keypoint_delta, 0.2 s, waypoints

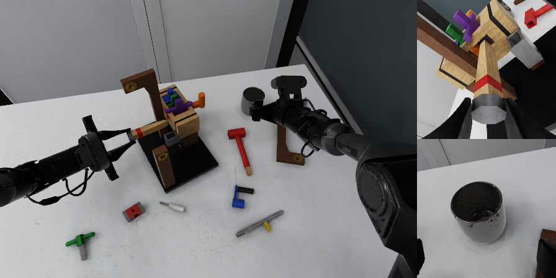R 172 533 497, -21 56 80, 98 16 15, 89. L -206 525 379, 73 24 64, 32 71 -63, 28. Camera 646, 0 81 58, 100 0 0

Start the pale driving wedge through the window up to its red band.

R511514521467487475465475524 L501502504489481520507521485
